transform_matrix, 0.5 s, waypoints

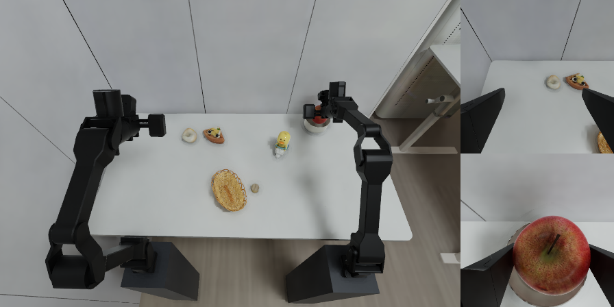R 622 -329 91, 64 1 -76, 1 -100 0, 67. L 352 330 344, 78 0 -62, 0 -100 0, 86. Camera -136 36 908, 55 3 -83, 2 -100 -2
right matrix: 0.764 0.006 0.645 0.622 0.002 -1.000 0.007 -0.329 0.645 -0.004 -0.764 0.091; gripper: 0.067
left matrix: 0.621 -0.001 0.784 0.352 0.001 -1.000 -0.002 0.330 0.784 0.002 -0.621 0.344; gripper: 0.086

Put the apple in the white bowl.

right matrix: 0.761 0.006 0.648 0.622 0.004 -1.000 0.005 -0.329 0.648 -0.002 -0.761 0.062; gripper: 0.084
left matrix: 0.621 -0.002 0.784 0.351 -0.001 -1.000 -0.002 0.330 0.784 0.001 -0.621 0.344
